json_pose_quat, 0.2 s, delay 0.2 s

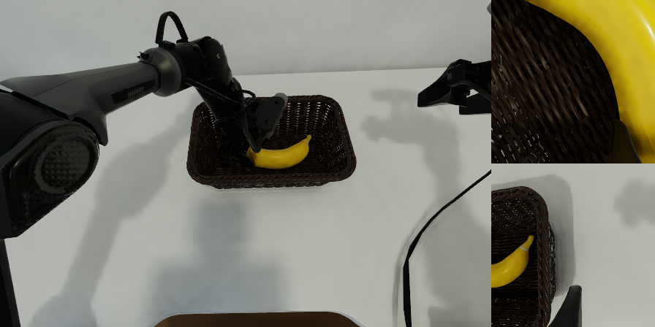R 336 -271 202, 48 25 -84, 2 -96 -27, 70. L 362 10 41, -16 -32 -93, -92 39 2, 35. Camera 56 11 486, 54 3 -84, 0 -100 -3
{"right": {"position": [0.336, -0.271, 0.202], "rotation": [0.137, -0.959, 0.024, -0.246], "gripper": 0.070}, "left": {"position": [0.362, 0.010, 0.041], "rotation": [0.160, 0.543, -0.819, 0.092], "gripper": 0.035}}

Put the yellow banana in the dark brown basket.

{"left": {"position": [0.361, 0.010, 0.041], "rotation": [0.161, 0.542, -0.819, 0.093], "gripper": 0.060}}
